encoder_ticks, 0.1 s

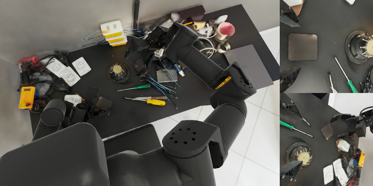R joints -33 -58 39 -95 -16 6 78, 422 -189 179, -12 67 -73, 98 21 2, 105. L joints -15 22 -38 -115 83 85 60, 308 25 40, 28 -24 -93, -64 -77 1, 105. Camera 105 -143 887, 24 -8 -97, -31 -95 0
1675,1390,2490,972,1866,2114,2935,105,1876,2303,1617,736,2995,3017,2727,105

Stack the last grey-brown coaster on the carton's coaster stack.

1683,1388,2473,1011,1835,2095,2947,104,1859,2297,1591,772,2973,3005,2709,104
